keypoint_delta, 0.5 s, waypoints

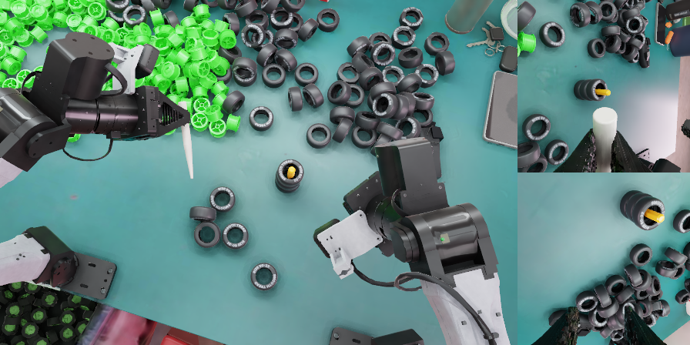R 157 719 165, -15 93 34, -59 -36 73, 31. L -118 677 292, 73 65 23, 69 -71 -17, 11. Camera 936, 0 96 29, 100 0 0

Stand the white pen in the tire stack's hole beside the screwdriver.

R500500500503502497497498503 L533515487524451501548433515
